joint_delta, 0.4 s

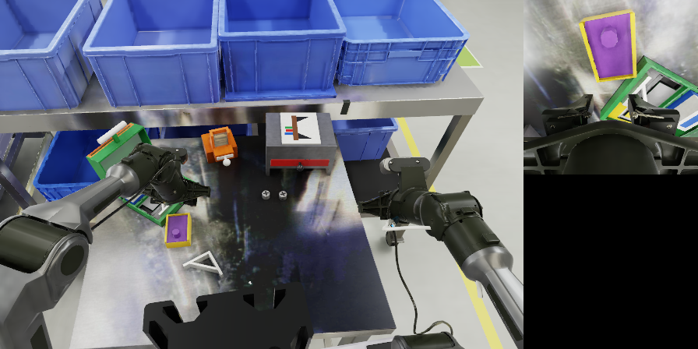R joints -3 56 -40 -2 39 2, 267 -323 163, 64 -6 -76, 9 100 0, 20. L joints -26 112 -84 5 48 -18, 411 116 61, 30 -6 -95, 19 98 0, 47. Camera -116 -6 739, 65 -9 -76, -14 -99 0

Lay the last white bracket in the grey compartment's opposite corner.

R500500500500500500501 L415403661360427852501
